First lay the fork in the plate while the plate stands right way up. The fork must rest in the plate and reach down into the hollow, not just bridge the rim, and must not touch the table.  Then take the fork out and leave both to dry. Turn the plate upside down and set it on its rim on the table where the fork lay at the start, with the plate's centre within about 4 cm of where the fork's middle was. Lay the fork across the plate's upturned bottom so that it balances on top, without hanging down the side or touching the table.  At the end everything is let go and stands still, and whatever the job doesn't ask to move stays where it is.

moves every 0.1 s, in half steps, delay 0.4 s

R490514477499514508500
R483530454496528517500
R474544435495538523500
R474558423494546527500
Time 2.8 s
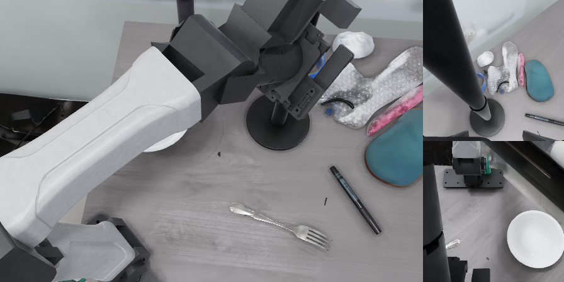C566 R527643339555568549566501425073

R474572421493550531493
R474574425493550531493
R477574429493552531500
R479570428493552531500
R482570432493552531495
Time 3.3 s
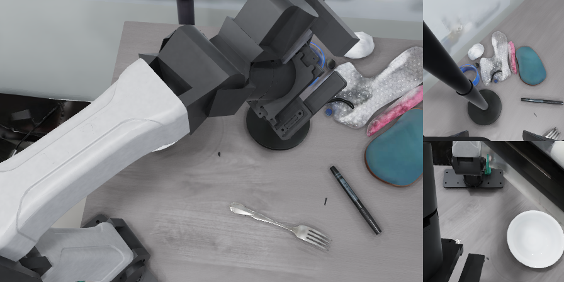C566 R523646330556574538550506414068

R484570436493550531495
R487572443491550532500
R488574445491550534500
R490580449489550536495
R490578451491550536495
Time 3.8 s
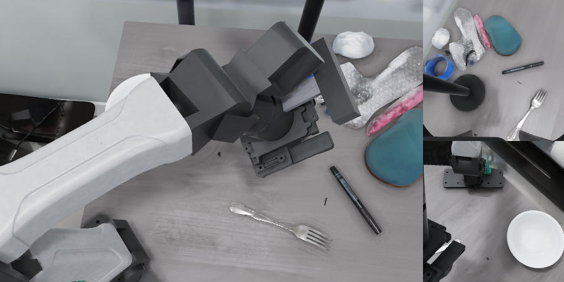C566 R521656317551584518517510402059

R491564465492536528500
R489560469492532526500
R489556469492532526500
R489558467492532528500
R488548474493524523500
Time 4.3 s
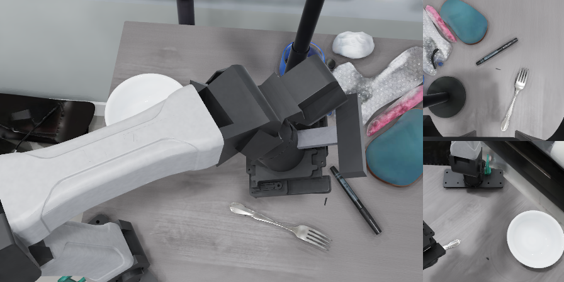C566 R522663310542591504491508401054

R488542477493520519496
R489538479493520519500
R491540479493520519500
R493538479495520519500
R493534479495520517500
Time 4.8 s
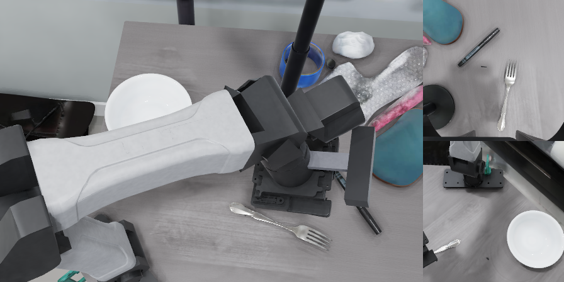C566 R523668307534594497476506403053

R493530481495518517500
R492524485496514513500
R494518489496510511500
R493514491497506509500
R493514491497506507500
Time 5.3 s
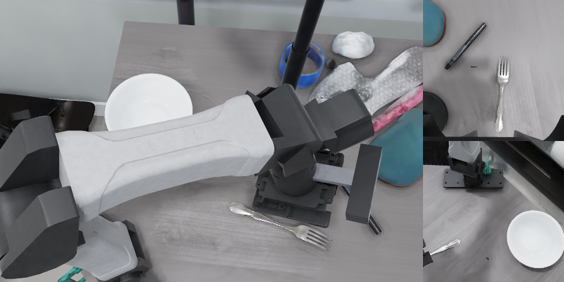C566 R523673305526596492466502406049

R495512491497504507500
R495514491495504507500
R493512491495504507500
R495510493497502505500
R497504496
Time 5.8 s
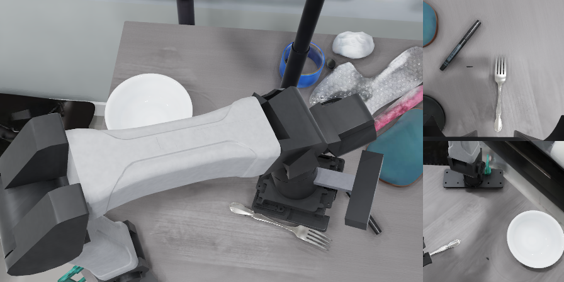C566 R523673305525597492463502407049

R497504496
R496504499
R496504499
R496504499
R496504499
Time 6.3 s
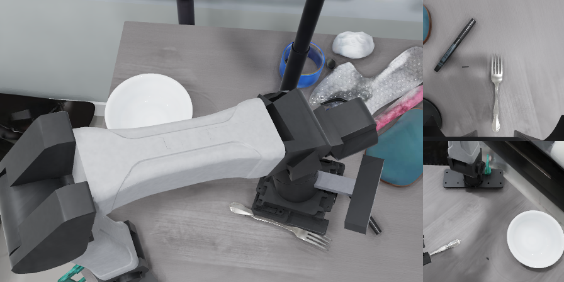C566 R523674304522597490462499408049

R496504499
R496504499
R496504499
R496504501
R498502500
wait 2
R506530497
R513558492
R511558490
R508560489499500504493
R515556492500500500493
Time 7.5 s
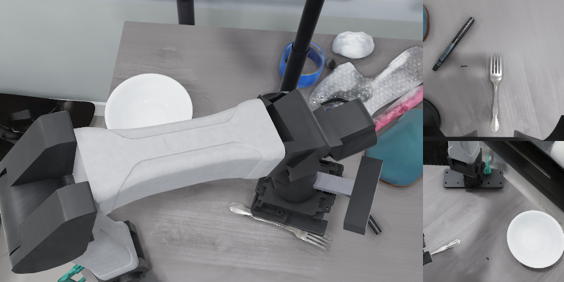C566 R523676304522597490462499408049

R515556492
R505538493
R507530495
R512526498
R510528497
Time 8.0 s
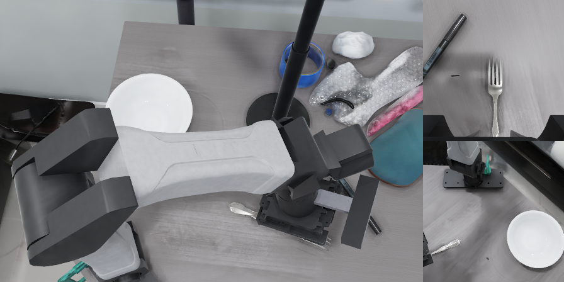C566 R525690302522597489459498409043

R506526497
R506520497
R508518499
R508516499
R506518499
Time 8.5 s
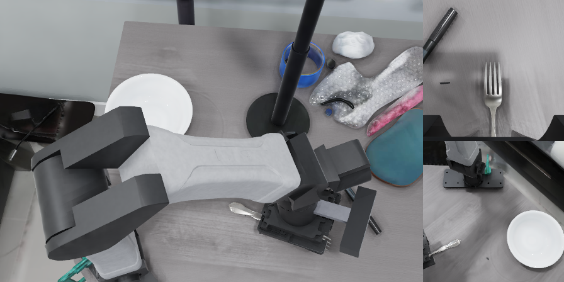C566 R526696301521597488459498409043

R506516499
R504510501
R504510501
R504510501
R504510501
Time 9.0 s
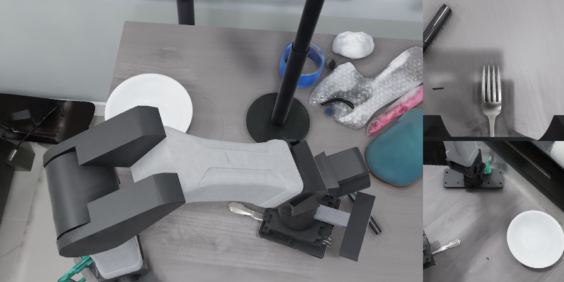C566 R527699300521597488460498408043

R504510501
R502510502
R504510501
R504510501
R504510501
R502510502
R504510501
R502510502
R502510502
R502506502502500502479
R500504500502500502479
R500504498500500502471
R497504496498500502486
R499502496500500500493
